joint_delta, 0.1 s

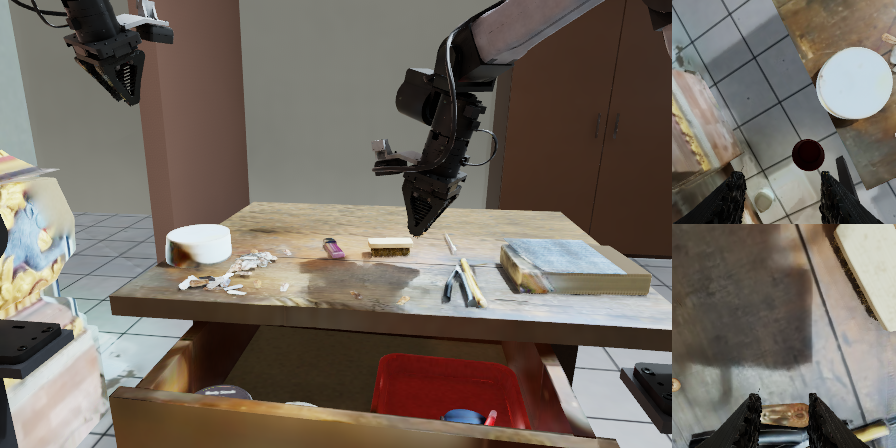R joints 42 112 84 -49 -8 -25, 294 -103 78, 8 25 -97, 92 -38 -2, 25. L joints -12 78 88 -75 -2 22, 294 345 268, 42 -5 -90, -52 -83 -20, 39. Camera -409 -67 287, 95 12 -29, 13 -99 0

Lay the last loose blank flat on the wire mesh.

R445421453514461435490 L456521486523473543499
